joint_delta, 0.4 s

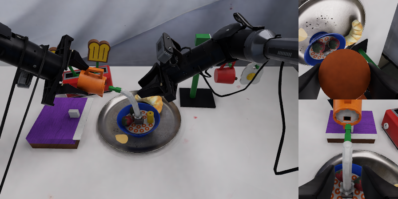R joints 24 125 -96 63 64 -99, 413 10 168, 1 84 -54, 100 -2 -1, 33. L joints -4 102 -78 -45 55 -49, 414 158 190, 33 -58 -74, 84 -18 52, 53. Camera 17 -5 497, 73 0 -68, -1 -100 -1

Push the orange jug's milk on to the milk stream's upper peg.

R500500500500500500501 L501499495493500501459
